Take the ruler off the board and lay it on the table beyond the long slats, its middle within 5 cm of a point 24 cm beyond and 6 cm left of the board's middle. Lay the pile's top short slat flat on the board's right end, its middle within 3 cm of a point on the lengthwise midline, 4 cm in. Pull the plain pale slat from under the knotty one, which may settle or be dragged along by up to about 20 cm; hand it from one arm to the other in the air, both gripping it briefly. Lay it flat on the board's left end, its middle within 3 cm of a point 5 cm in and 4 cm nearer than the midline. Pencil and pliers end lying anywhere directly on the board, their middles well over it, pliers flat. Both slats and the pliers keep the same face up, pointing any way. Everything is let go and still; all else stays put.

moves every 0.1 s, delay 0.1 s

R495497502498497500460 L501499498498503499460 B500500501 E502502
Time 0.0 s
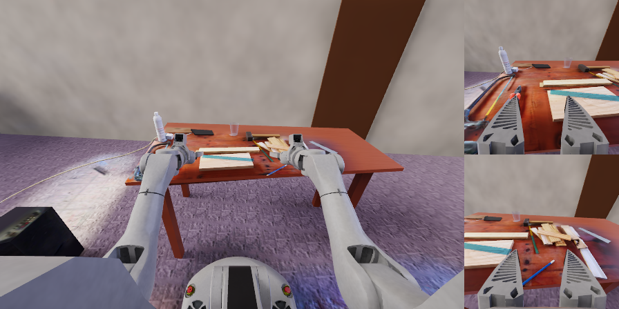C531 R563616441501544590600498500119e552595285 L443615441496543590600503503119e435595284 E500530

R490495505496494501460 L501499497496506499460
R481490509492490499462 L500497495493511499460
R475486512489487498488 L500496493491515498479
R476482513489487494494 L496495491489515499488
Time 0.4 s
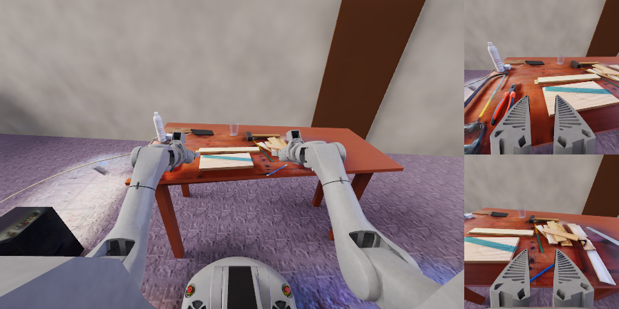C531 R557615443492551585599498511065e555591292 L446615439509549587599500490061e428591287 E500530

R480481512489488490500 L495497489488515501500
R482484508490488488500 L496497487489516503500
R487484507490489487500 L494497486489515504500
R489488503490489487500 L494498483489515506500
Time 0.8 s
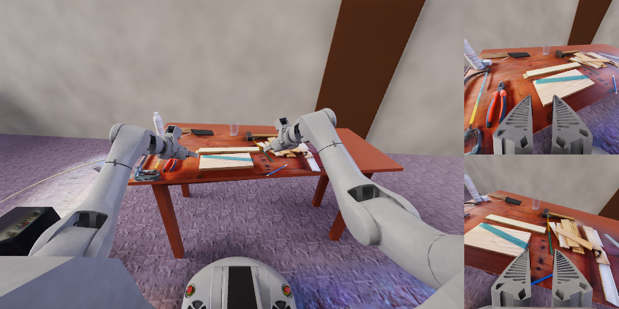C531 R546612445485568572593486533062e562575309 L448616433529564571593497464054e411575296 E500530

R491487501491489488500 L493496482490515507500
R493490498491489489500 L493496481491514508500
R495492496491488489500 L494496480492514509500
R497493493491488490500 L497497478493514510500
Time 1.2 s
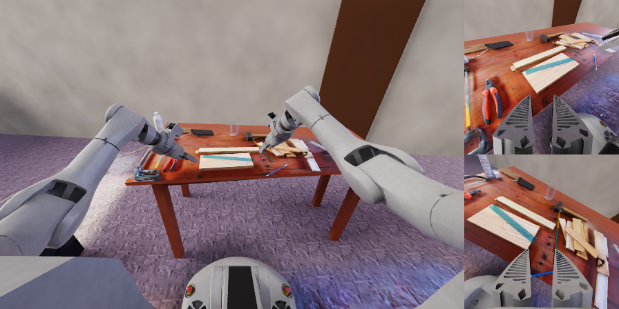C531 R541612443486579560584478549062e564562318 L449617424535576555584500446054e403560301 E500530

R497493493491487491500 L497496478494514511500
R497495490491486492500 L499497476495514512500
R498496488491486492500 L500497475496515512500
R499500484491485493500 L502499472496515511500
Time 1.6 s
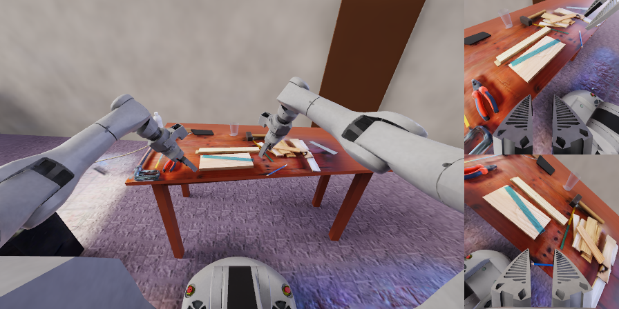C531 R539614437487590542568478570062e565549323 L451620411532587537569505427054e399546304 E500530

R500502482492485493500 L503500471496515512500
R503506478492484493500 L504501470497514511500e494471502
R504510474491484494500 L505501470497514510500e494470501
R507512473491485495500 L501498473498513510500
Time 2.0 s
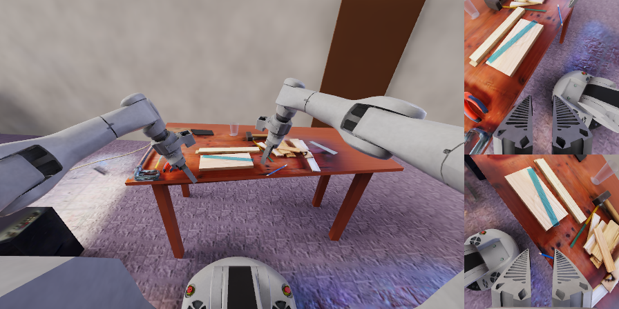C531 R539618428487595528551482584062e566545325 L453624398525593525553508416054e398538306 E500530

R508513473491485496500 L506499471497514509500
R509515472491486496500e515494500 L506503470497513509500
R510515472492487497500e519494499 L507504470497513509500
R510509476494488498500 L507505468496513508500e502477504
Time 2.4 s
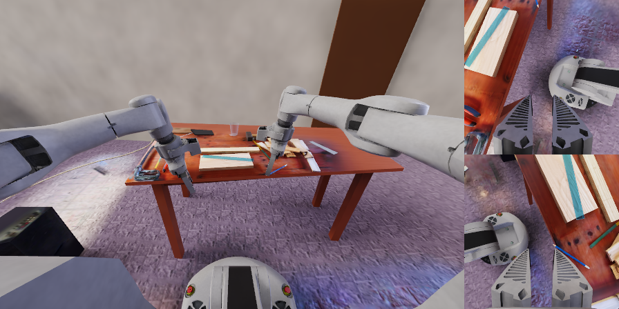C531 R542625415489599512531492595062e570544324 L455626385516597516535509407054e397531306 E500530

R510513472493488499500 L507505468496512507500e503475505
R508513477494491499500 L505499476498511507500
R507510484496494499500 L507501476498511506500
R503506491498497500500e510491500 L506501483498507504500
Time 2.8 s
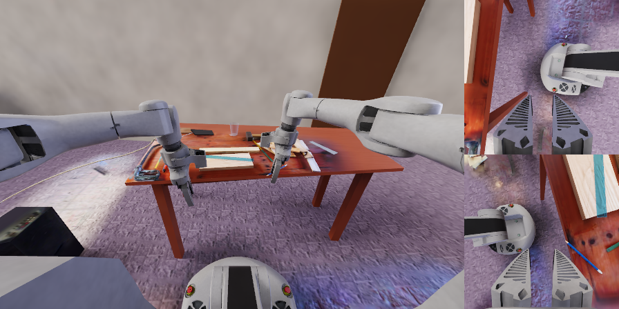C531 R545630407490599503518499598062e576544323 L457630371508599507518506402054e399525308 E500530

R500502496e508489501 L504501485498505503500e505486504
R501493506 L503503485498505503500e505483504
R500495503 L504499490500505502500
L505499492500505502500
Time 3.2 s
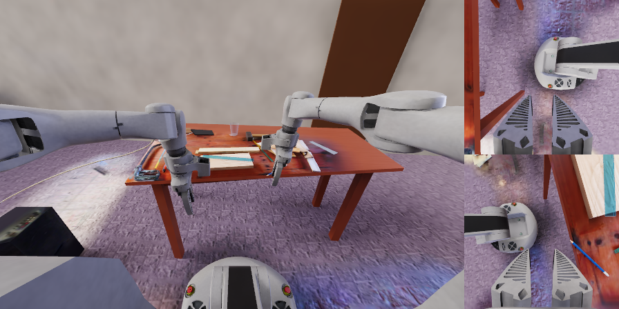C531 R546631404489599501516501599062e578542323 L458632364504600503510502401054e401521310 E500530

L504501491499504502500
Re501489502 L503501493499503501500e506486503
Re502488502 L502501494499502501500e505484503
R499494505 L503496500501502501500
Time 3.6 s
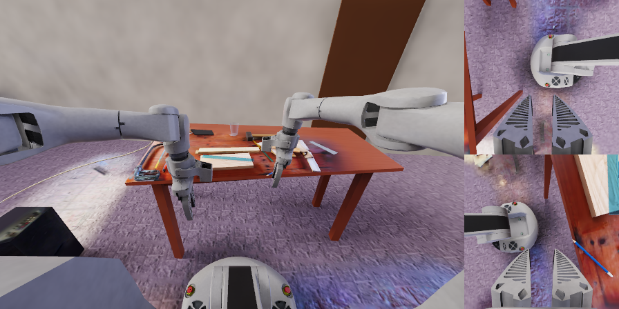C531 R546631404489599501516501599062e579541324 L459633360501600500506500400054e402518311 E500530

L503498497500503501500
R500502498 L502501494
R500502498 L502500497
Re501490501 Le504488501
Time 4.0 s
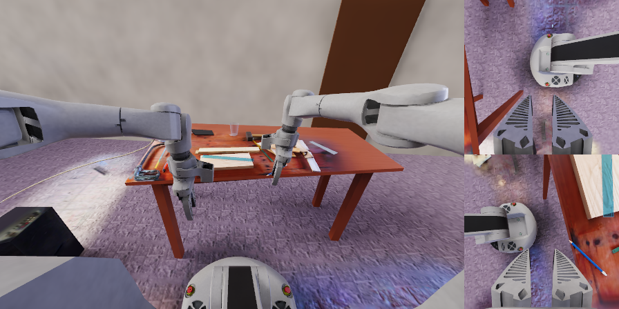C531 R546631405489599501516501599062e579539324 L459633359500600500504500400054e403515312 E500530

Re500488501 Le505486501
R500495505 L501495506
hold
L499502497
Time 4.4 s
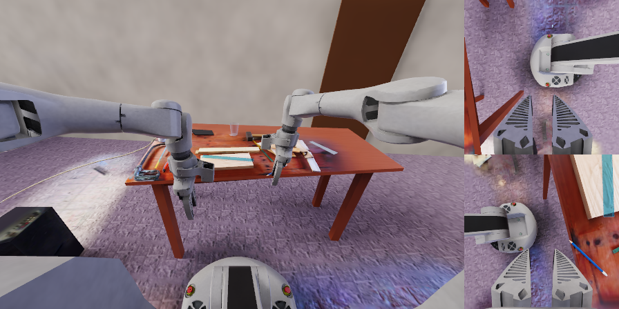C531 R546630405489599501516500599062e579537324 L460632359500600501503501400054e404513312 E500530

R500501498 L500501498
Le504491501
Re500491501 Le504490501
Re500491501 L500497503
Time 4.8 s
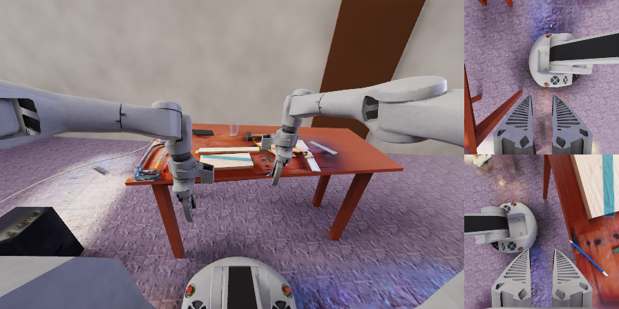C531 R546631404489599500516501599062e579536324 L460633358500600500503500400054e405512312 E500530

R499496504
hold
R501501499
R500501498
